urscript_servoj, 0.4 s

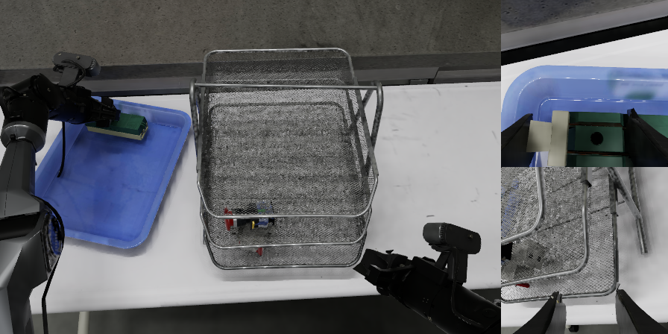R joints 30 68 -21 3 -7 41, 269 -140 123, 71 40 -58, 2 -84 -55, 36. L joints 10 151 -139 -20 50 33, 637 339 58, 59 -15 -79, -26 -97 0, 60. Camera 8 55 735, 58 -2 -82, -4 -100 0
servoj([0.5273, 1.1849, -0.3676, 0.0608, -0.1166, 0.7103]) # right
rq_move(163) # right
servoj([0.1700, 2.6425, -2.4266, -0.3536, 0.8700, 0.5673]) # left
rq_move(101) # left

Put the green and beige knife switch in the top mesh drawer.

servoj([0.5274, 1.1770, -0.3730, 0.0086, -0.1437, 0.6988]) # right
rq_move(164) # right
servoj([0.1509, 2.2380, -1.9333, -0.3797, 0.7499, 0.5946]) # left
rq_move(205) # left
